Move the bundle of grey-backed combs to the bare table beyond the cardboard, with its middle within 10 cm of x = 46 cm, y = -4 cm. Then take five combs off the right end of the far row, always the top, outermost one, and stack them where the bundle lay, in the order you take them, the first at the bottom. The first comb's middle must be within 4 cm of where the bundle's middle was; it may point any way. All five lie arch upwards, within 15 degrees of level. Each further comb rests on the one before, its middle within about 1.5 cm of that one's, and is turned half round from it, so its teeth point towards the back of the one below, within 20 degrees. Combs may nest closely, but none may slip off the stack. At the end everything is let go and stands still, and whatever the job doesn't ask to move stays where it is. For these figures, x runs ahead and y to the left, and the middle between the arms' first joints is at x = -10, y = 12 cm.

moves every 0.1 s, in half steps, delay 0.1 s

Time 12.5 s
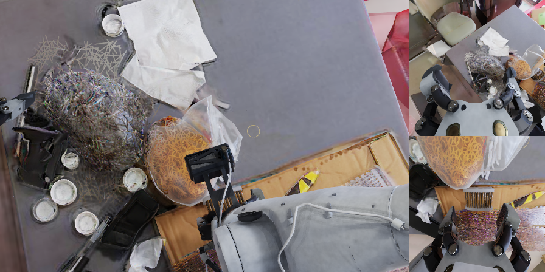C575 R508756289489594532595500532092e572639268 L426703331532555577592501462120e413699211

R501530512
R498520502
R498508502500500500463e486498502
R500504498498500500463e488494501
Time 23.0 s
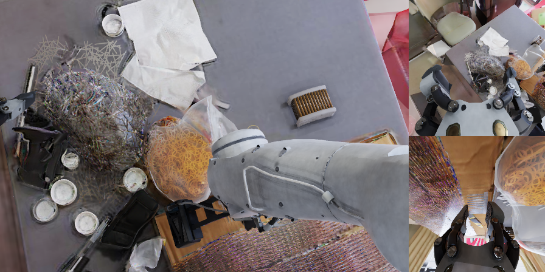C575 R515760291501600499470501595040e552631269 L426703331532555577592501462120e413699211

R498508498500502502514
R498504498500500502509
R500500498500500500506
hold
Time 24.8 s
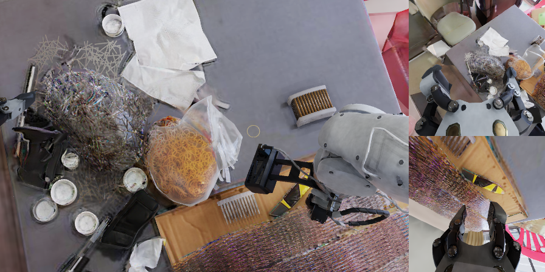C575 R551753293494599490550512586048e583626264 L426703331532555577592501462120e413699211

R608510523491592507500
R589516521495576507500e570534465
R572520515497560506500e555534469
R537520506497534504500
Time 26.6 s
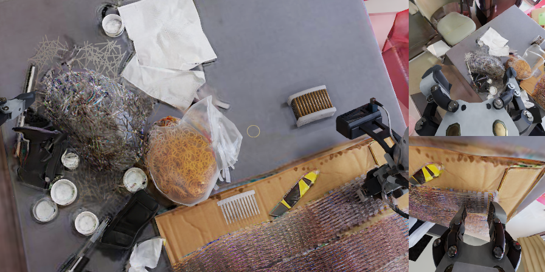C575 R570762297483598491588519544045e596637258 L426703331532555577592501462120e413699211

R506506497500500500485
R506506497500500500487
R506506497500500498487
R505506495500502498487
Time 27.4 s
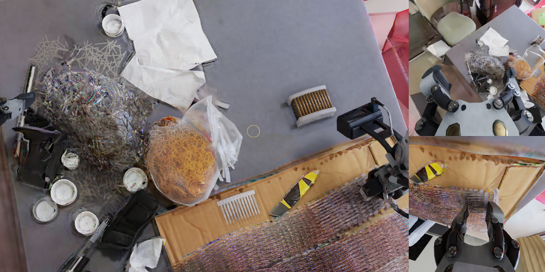C575 R571759297483598491588520544039e597635258 L426703331532555577592501462120e413699211

R504478503
R504492502
hold
hold
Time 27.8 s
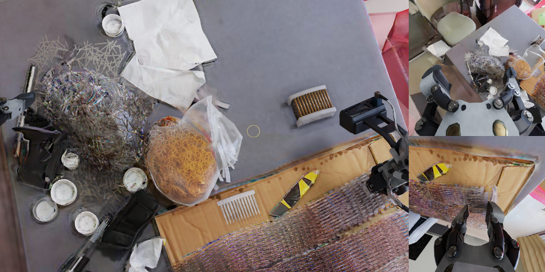C575 R571756298483598491588519544039e598632257 L426703331532555577592501462120e413699211

hold
hold
R486498498502512498490
R471498497502526498490
R437494494502552496490
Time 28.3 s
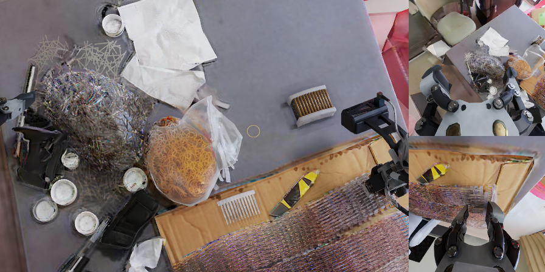C575 R569755297484598493592518535039e598632257 L426703331532555577592501462120e413699211

R414492492503574494490
R394490487501582494490
R391492485499588492490
R387492481497590492490
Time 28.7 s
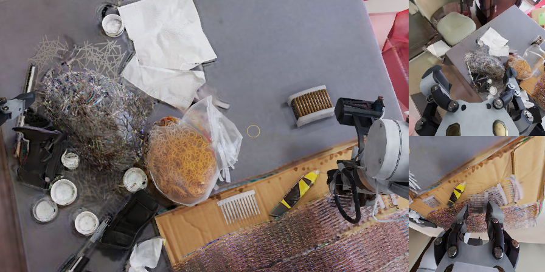C575 R554754297490599502598510482039e598634256 L426703331532555577592501462120e413699211

R387492479495588495490
R385496478494584497490
R383498478492586497490e432540534
R378498476492584497490e413520545
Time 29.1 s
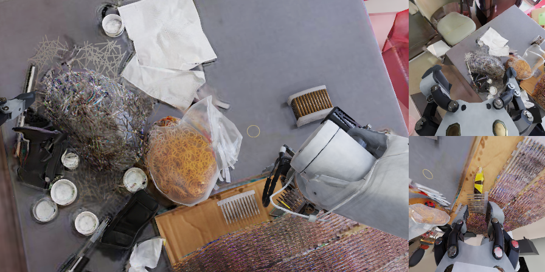C575 R535753295496600505572506431039e595646258 L426703331532555577592501462120e413699211

R383498478491582493490e405520544
R409500479491562493490e423522529
R436500484494534497490
R475500497500514498490
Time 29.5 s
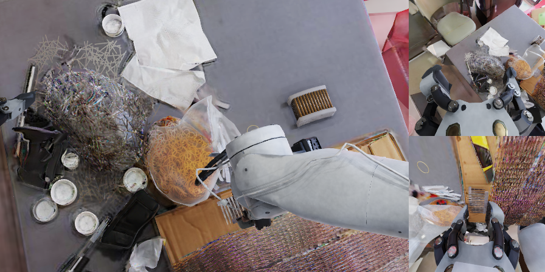C575 R516752291499600501534501406039e581649264 L426703331532555577592501462120e413699211

R492500501
hold
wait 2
R500512500
R502524502
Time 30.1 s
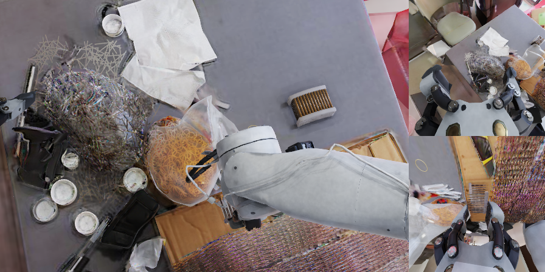C575 R514752291500600501530501405039e579651265 L426703331532555577592501462120e413699211

R502538500
R502544500
R502534498
R502520498
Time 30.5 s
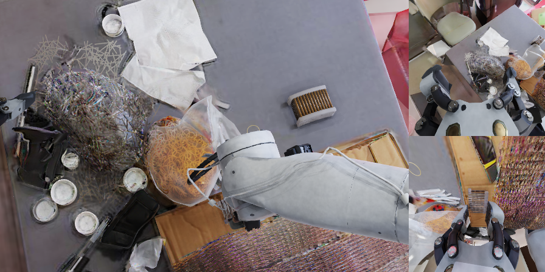C575 R514759292500600501530501405039e577654264 L426703331532555577592501462120e413699211

R500508498500500500514
R500504498500500500510
R498502500500500500507
hold
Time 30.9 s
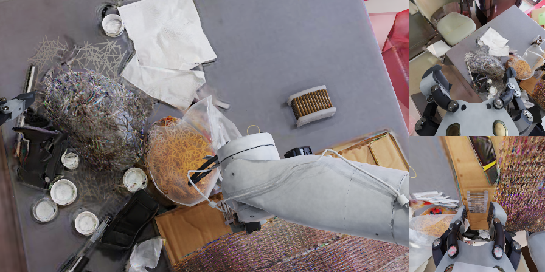C575 R514761292500600501530501405048e577655264 L426703331532555577592501462120e413699211

hold
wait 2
R502490498
R502480500500498502500
R529466507502480502500
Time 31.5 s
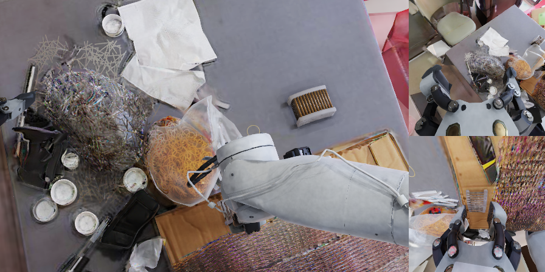C575 R514760291500600500530500405048e578654264 L426703331532555577592501462120e413699211

R556458511502464502500
R590466515506442501500
R611478517508424503500
R616492512507416505500
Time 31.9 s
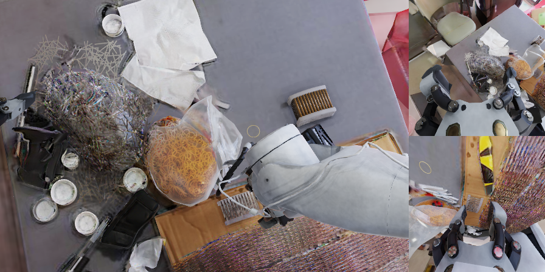C575 R526754293497600503561504421048e587647262 L426703331532555577592501462120e413699211

R612498511505408505500e542418483
R620502506505396507500e523408491
R638500506503386506500e519414490
R649502502500382504500e517436488
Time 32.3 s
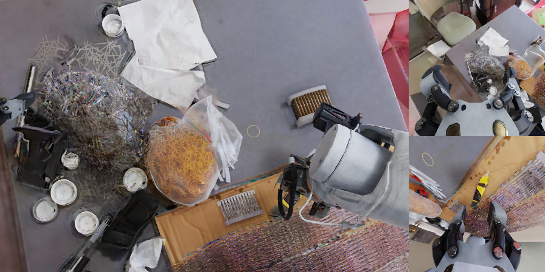C575 R541754296486599505593514466048e596638258 L426703331532555577592501462120e413699211

R647504502498386502500e511462491
R622510506498414500500
R584514510498440502500
R543516505500468502500
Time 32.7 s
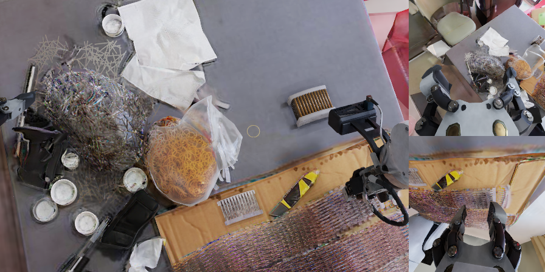C575 R565755296482598493592519535048e597631257 L426703331532555577592501462120e413699211

R520518502500490500500
R502510500
R502504502
hold
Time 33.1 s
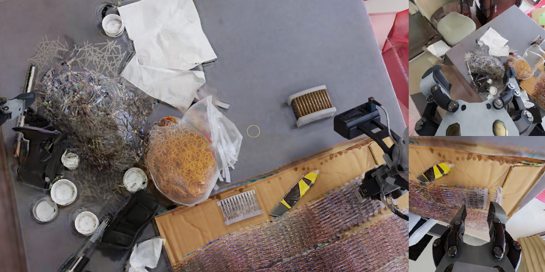C575 R569758296482598491588520544048e597633257 L426703331532555577592501462120e413699211

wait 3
R498506498
R498512496
R498520496
R500524498
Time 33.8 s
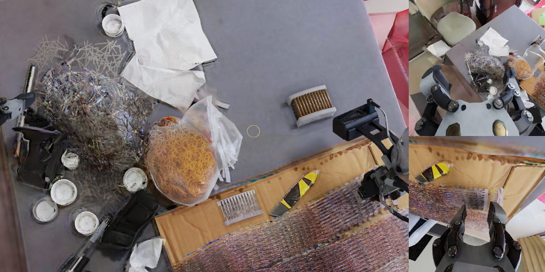C575 R569760296482598491588520544048e596635258 L426703331532555577592501462120e413699211

R500518498
R500510496
R500504498500500500477
R500504498500500500477
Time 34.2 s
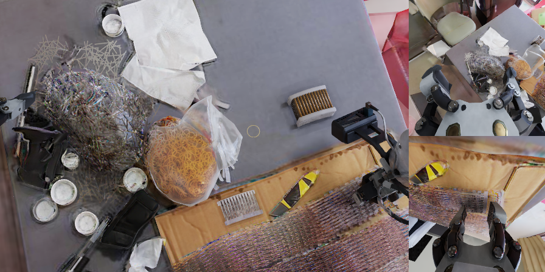C575 R568762296482598491588520544045e596636258 L426703331532555577592501462120e413699211

R504506498500500498484
R504506498500500498487
R504506498500500498487
R504506498500500498487
R504492498
R504478500
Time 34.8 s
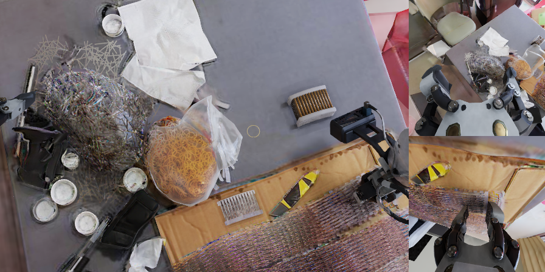C575 R568761296482598491587520544039e596636258 L426703331532555577592501462120e413699211

R504466502
R503462506
R502478504
R500492502
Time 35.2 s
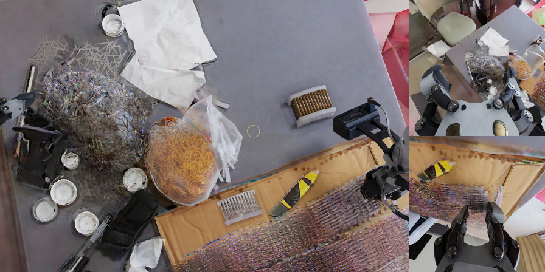C575 R569756296483598491587519545039e597632257 L426703331532555577592501462120e413699211

hold
hold
R487498495502490500490
R475496493502478498490
R444492489503448496490
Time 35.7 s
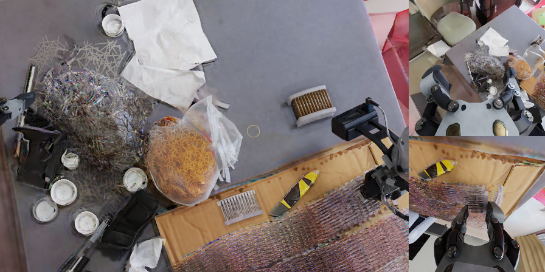C575 R568756296484598490585519549039e596631258 L426703331532555577592501462120e413699211

R422490485507426493490
R401488482509416493490
R399488480509412493490
R395488480510410497490
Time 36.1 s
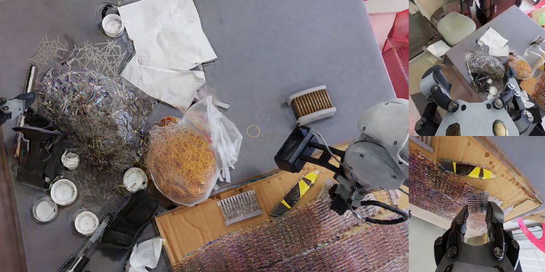C575 R550754292496599491543510590039e582627264 L426703331532555577592501462120e413699211

R395488480512412499490
R396490486510426499490
R394492493506438501490
R398496502506452501490
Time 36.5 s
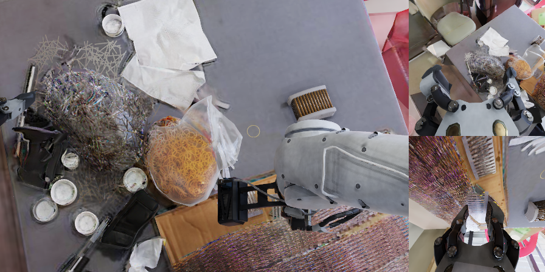C575 R533752290501600496495504600039e569624267 L426703331532555577592501462120e413699211

R402498506504462502490
R428500503502476502490
R452500504502486502490
R480500502502492500490
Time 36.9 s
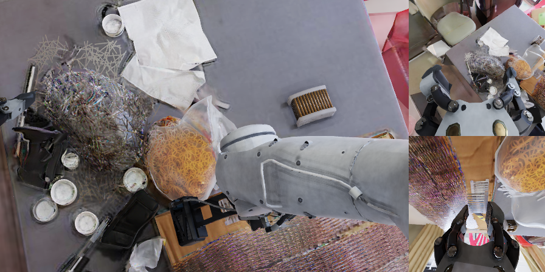C575 R516752291501600499471501596039e557625269 L426703331532555577592501462120e413699211

R490500501
hold
Re508504501
Re508504501
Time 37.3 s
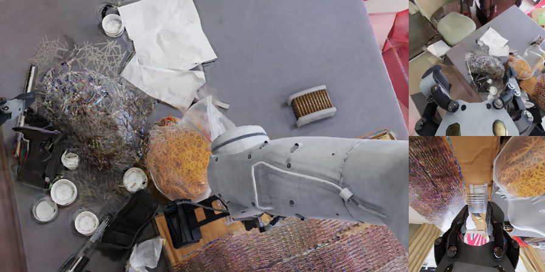C575 R514752291501600500470501595039e556626269 L426703331532555577592501462120e413699211

hold
R500510502
R502522504
R502536502
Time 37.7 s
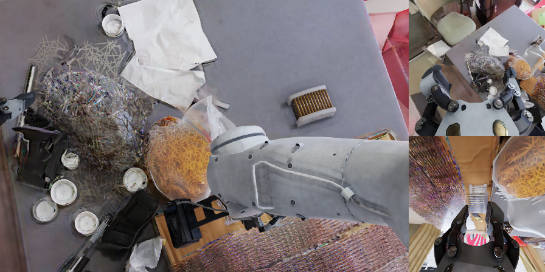C575 R515753291501600500470500595039e556628269 L426703331532555577592501462120e413699211

R500544500
R500532498
R500520498
R498508500500500502514
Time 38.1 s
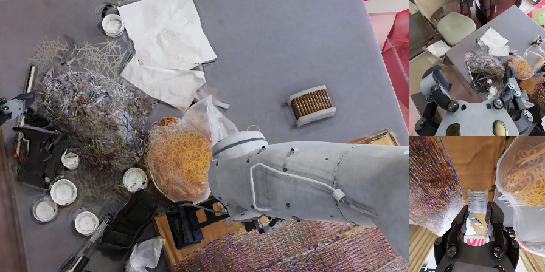C575 R515760291501600500470501595039e555633269 L426703331532555577592501462120e413699211

R498504500500500500509
R500500500500500500507
hold
hold
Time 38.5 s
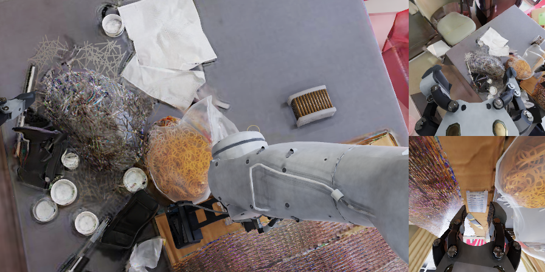C575 R515760291501600500470501595048e556633269 L426703331532555577592501462120e413699211

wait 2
R500490500
R502482500
R524468499498510500500
R548462496498520500500
R585468500498534498500
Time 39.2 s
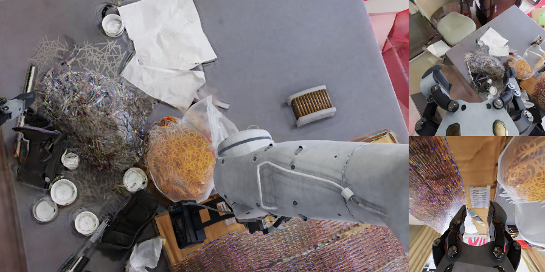C575 R518756290500600498474502597048e559630269 L426703331532555577592501462120e413699211

R608478495494546499500
R615490500492564499500
R608498507490576499500
R600504512490584501500
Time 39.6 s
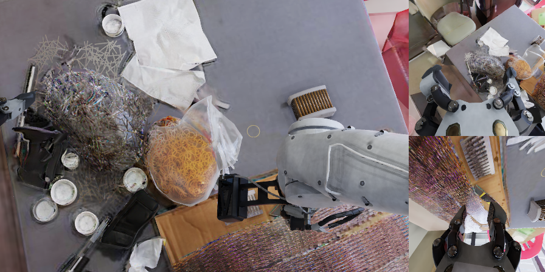C575 R537753290499600494512507599048e574625266 L426703331532555577592501462120e413699211

R597506519490588503500
R595508517489590505500
R595510519491590507500
R581516516493574507500
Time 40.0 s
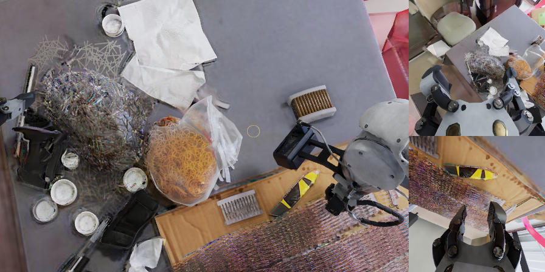C575 R556753293490599489568515572048e589628261 L426703331532555577592501462120e413699211

R564520510495558507500
R533520504496532502500
R514516502500512500500
R500508500
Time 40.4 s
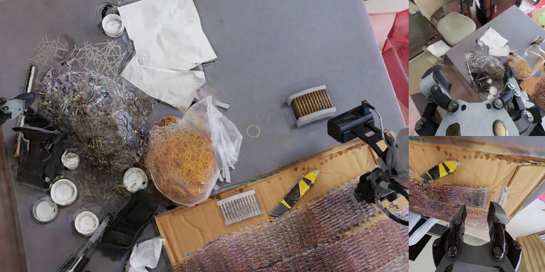C575 R566757295483598491587519545048e597632257 L426703331532555577592501462120e413699211

hold
hold
hold
R500508502
R498514502500502500500
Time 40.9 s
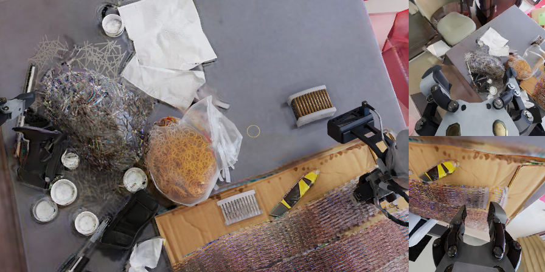C575 R566758295483598491588519544048e597633257 L426703331532555577592501462120e413699211

R496520500
R494522501
R498518498
R500510496
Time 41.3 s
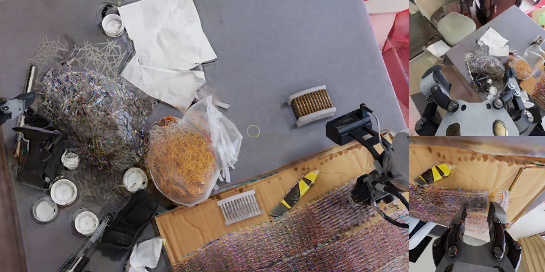C575 R566761295483598492588519543048e596636258 L426703331532555577592501462120e413699211

R500506498498500500477
R500504498500500500477
R502506498500500500485
R502506496500500500487
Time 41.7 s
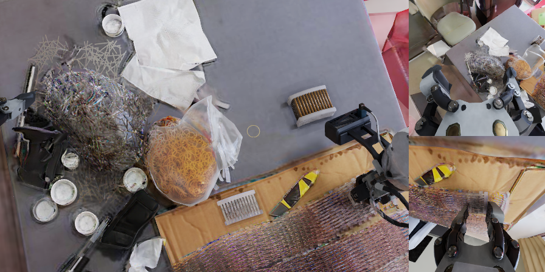C575 R566762295482598492588519544040e596636258 L426703331532555577592501462120e413699211

R502506496500500500487
R503506496500502498487
R504492498
R504478498
R502466500
